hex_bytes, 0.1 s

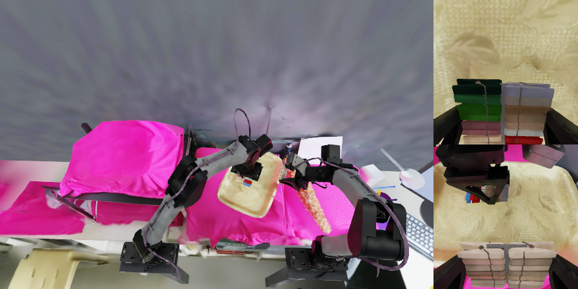R 255 831 421, -74 59 32, 38 -3 93, 64. L 112 896 453, 7 99 10, 92 -2 -40, 64. Camera 959, -1 83 56, 100 2 0

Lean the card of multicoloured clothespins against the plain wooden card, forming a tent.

80080080080080080065A80B8087DE7978688B7687
